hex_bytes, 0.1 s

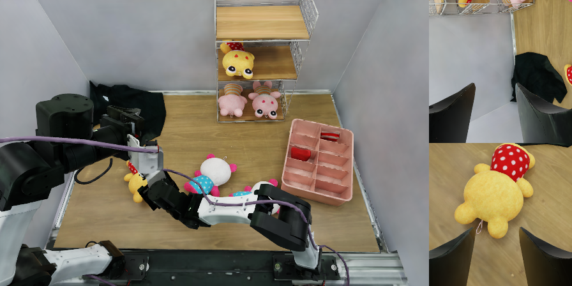R -222 796 328, -65 41 64, 70 1 71, 54. L -187 457 348, 54 50 68, -12 84 -52, 50. Camera 907, -2 84 54, 100 2 0

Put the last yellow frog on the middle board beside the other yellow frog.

7B67FF82580080080055A800800800800800800625
